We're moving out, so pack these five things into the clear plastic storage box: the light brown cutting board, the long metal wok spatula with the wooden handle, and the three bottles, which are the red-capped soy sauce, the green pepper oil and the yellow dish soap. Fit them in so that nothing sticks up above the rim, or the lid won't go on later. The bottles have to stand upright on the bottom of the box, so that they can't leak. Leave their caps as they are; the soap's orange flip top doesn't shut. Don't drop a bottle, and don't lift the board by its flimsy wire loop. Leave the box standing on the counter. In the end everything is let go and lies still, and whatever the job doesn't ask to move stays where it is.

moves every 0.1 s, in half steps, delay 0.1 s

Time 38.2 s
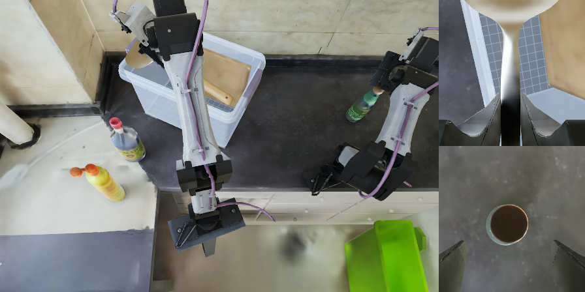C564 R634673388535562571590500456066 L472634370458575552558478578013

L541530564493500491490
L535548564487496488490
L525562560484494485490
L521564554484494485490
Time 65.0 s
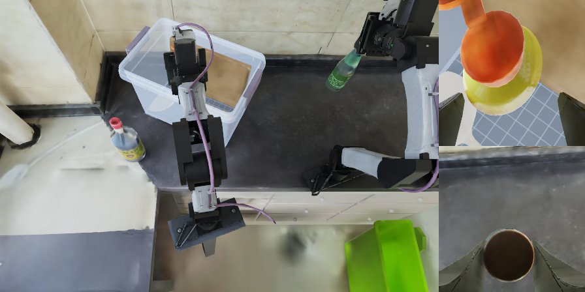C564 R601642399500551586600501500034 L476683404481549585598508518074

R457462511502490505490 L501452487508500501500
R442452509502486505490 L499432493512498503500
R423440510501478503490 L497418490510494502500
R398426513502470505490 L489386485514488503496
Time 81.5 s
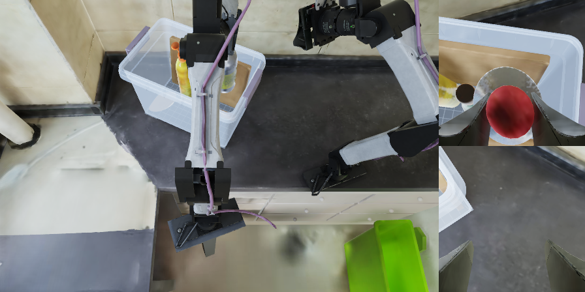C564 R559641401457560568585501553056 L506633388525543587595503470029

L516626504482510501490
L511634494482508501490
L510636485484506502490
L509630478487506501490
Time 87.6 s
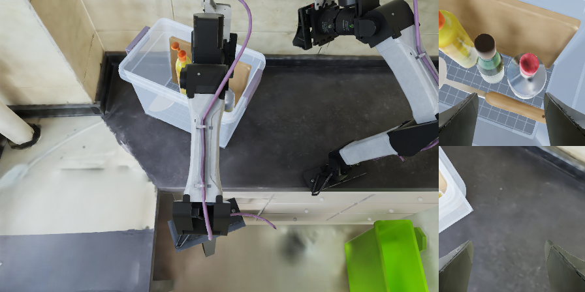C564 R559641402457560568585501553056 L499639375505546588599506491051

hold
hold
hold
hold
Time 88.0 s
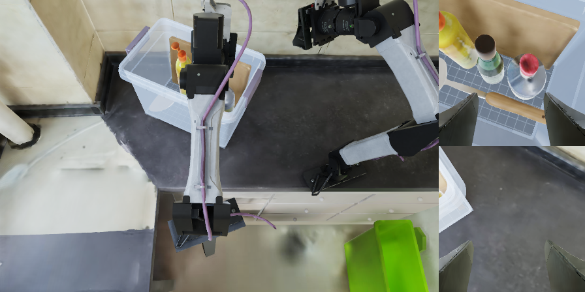C564 R559641402457560568585501553056 L499638375505546589599506491051

hold
hold
hold
hold
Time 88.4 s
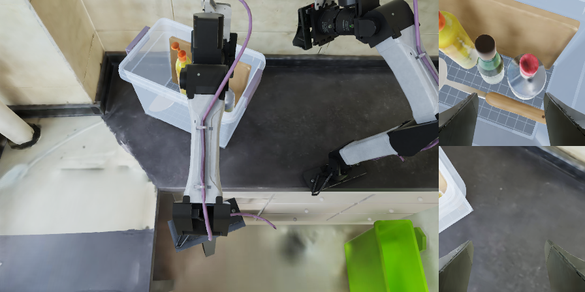C564 R559641402457560568585501553056 L499638375505546589599506491051

hold
hold
hold
hold
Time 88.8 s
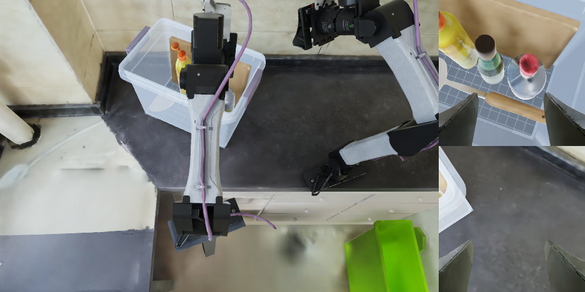C564 R559641402457560568585501553056 L499638375505546589599506491051

hold
hold
hold
hold
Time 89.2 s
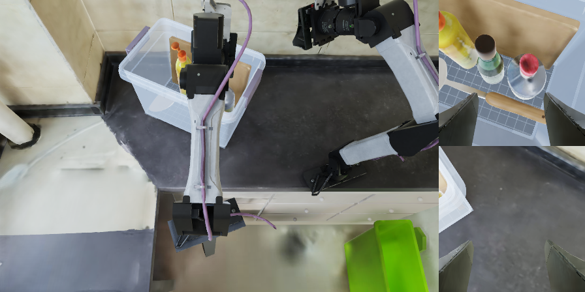C564 R559641402457560568585501553056 L499638375505546589599506491051

done
